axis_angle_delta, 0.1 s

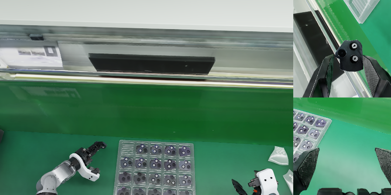R 229 -273 156, 72 35 -60, 38 -92 -8, 82. L 331 231 98, 72 -54 -43, -14 50 -85, 40. Camera 28 36 1013, 50 3 -87, 4 -100 -1

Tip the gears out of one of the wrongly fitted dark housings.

right position: 0.0 0.0 0.0
left position: -0.3 1.1 -1.0; rotation: 0.68 -0.62 -0.38 19.1; gripper: 3.4
